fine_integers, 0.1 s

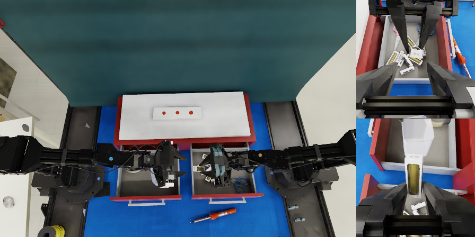R 0 -59 190, 0 75 -66, 99 7 8, 19. L 1 7 248, 2 -84 -54, -100 -1 -1, 41. Camera -158 30 1012, 41 0 -91, -2 -100 0
45,-5898,19025,-16363,-18183,-8245,1907,98,711,24807,16240,-16074,9003,4086

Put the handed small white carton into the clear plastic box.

-38,-5160,20478,-16302,-17162,-8515,444,7,291,24863,16135,-16097,9055,3992
